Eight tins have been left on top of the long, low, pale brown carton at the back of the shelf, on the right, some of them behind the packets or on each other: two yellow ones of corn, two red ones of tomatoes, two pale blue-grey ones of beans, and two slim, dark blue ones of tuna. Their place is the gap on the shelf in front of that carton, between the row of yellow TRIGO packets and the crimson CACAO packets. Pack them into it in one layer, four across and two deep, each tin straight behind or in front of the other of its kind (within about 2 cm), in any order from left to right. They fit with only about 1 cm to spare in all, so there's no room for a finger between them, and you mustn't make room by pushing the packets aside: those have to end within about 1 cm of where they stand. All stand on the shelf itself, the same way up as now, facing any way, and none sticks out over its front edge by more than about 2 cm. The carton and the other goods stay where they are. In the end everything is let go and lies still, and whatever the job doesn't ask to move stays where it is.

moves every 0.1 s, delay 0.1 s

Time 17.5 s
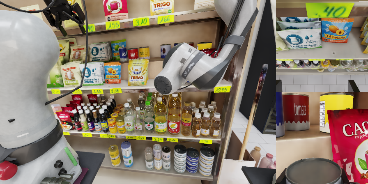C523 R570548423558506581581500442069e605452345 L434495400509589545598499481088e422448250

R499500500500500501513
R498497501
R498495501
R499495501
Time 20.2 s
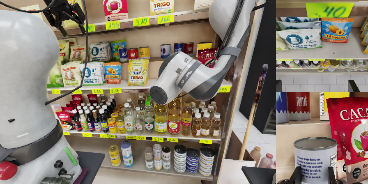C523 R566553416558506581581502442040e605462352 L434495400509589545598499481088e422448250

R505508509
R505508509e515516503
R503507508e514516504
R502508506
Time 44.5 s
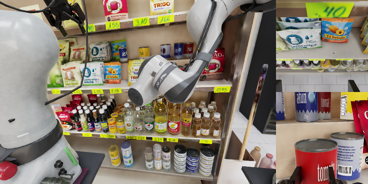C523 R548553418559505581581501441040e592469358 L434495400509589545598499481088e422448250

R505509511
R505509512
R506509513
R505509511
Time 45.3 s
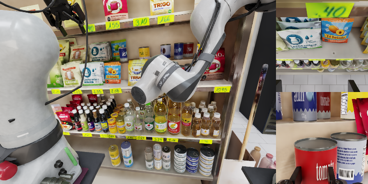C523 R550554421559506581581501441040e595469358 L434495400509589545598499481088e422448250

R500508505
R500508504
R500507502
R500505501
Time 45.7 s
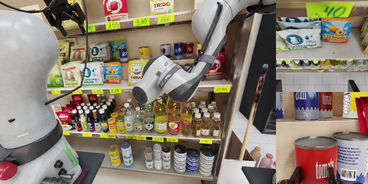C523 R550555422558506581581500442040e596470358 L434495400509589545598499481088e422448250

R499502500
hold
R499498500
R499497500
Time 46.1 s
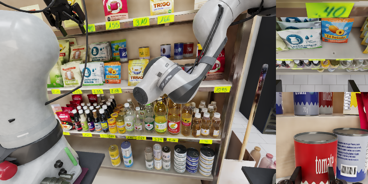C523 R550556422558508581581500442040e597472358 L434495400509589545598499481088e422448250

R499497500
R499497500
R499497500
R499497500
R499498499
R499498499
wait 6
R502499500
R501498497500501499500
R499498494501502499500
R498497491501503499500
R496497488501504499500
R496493487500505500500
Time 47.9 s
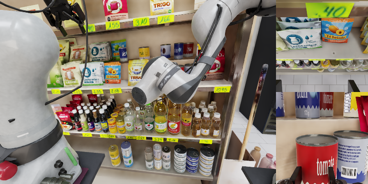C523 R550555421558506581581499442040e596472359 L434495400509589545598499481088e422448250

R496490486500505501500
R500481490499504502537
R504473494498502503537
R510459504497497503535
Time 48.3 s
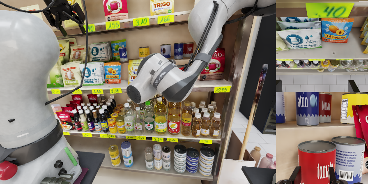C523 R547550418560506579580499439046e595470358 L434495400509589545598499481088e422448250

R515447513497493502526
R518444524498489501517
R518445532500487499508
R515451532500489499500
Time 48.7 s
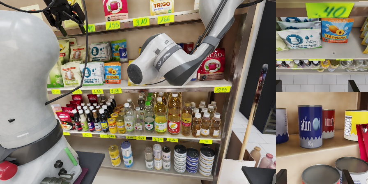C523 R549536423557510582582501443077e604462352 L434495400509589545598499481088e422448250

R511458529499493499500
R506473518499495500500
R501485510499497500500
R499494505
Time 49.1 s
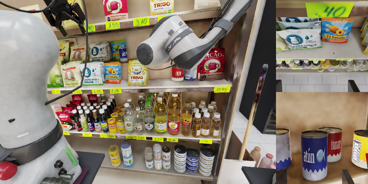C523 R552525431552510585585499447077e612453343 L434495400509589545598499481088e422448250

R499498503
R500499503
R501499503
R501499503
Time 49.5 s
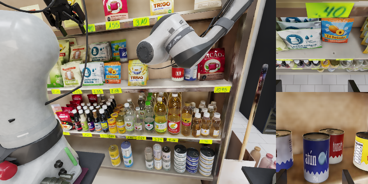C523 R552524432552511585586499448077e612452342 L434495400509589545598499481088e422448250

R502498503
R502498502
R501498502
R500498501
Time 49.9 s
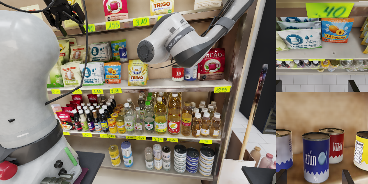C523 R552524432551511585586499448077e613452342 L434495400509589545598499481088e422448250

hold
hold
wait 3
R507501512
R515501525
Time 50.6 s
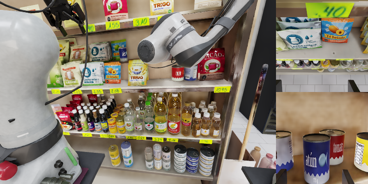C523 R552524432551511585586500449077e613452342 L434495400509589545598499481088e422448250

R517501528
R523503535
R524503538
R518504530
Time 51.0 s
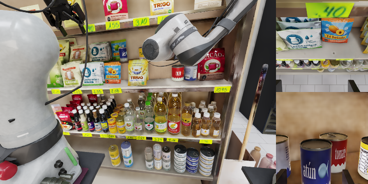C523 R557523440551511586586500449077e616452341 L434495400509589545598499481088e422448250

R515504526
R512504522
R507505515
R505505510
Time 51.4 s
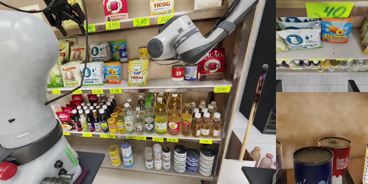C523 R561523448551510586586499449077e617453340 L434495400509589545598499481088e422448250

R502506505
R501506503
R501506503
R501506503
R501506502500500501460
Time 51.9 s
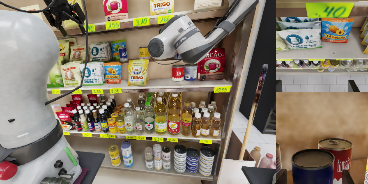C523 R562523449551510586586499449077e617453340 L434495400509589545598499481088e422448250

R500505502500500501460
R499503501500500501460
R498502501501500501460
R498502500501500501460
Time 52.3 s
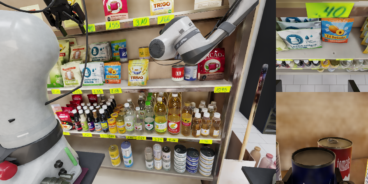C523 R563524450551510586586499449055e617453340 L434495400509589545598499481088e422448250

R499502500501500501460
R499502499500500501460
R500502499500500501460
R500502499
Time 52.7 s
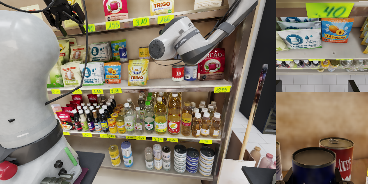C523 R562524450550510586586499450054e617453341 L434495400509589545598499481088e422448250

R500502499
R500502499
R500502499
R500493499502501499490
R500483499505501498490
R490484489505497497490
R480484480506494497490
R472486470505494497490
R468486462504497497490e482484496
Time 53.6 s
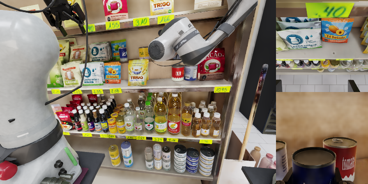C523 R559523448548509588588501452054e617454341 L434495400509589545598499481088e422448250

R472487464503499497490e481485498
R474488462501504497490
R476490460499508498490
R481490464499509498490
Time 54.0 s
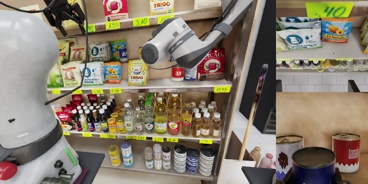C523 R549523439546508589589502454054e612453343 L434495400509589545598499481088e422448250

R479496465498508499490
R479503467498507499490
R481507469498507500490
R483517475498503499490
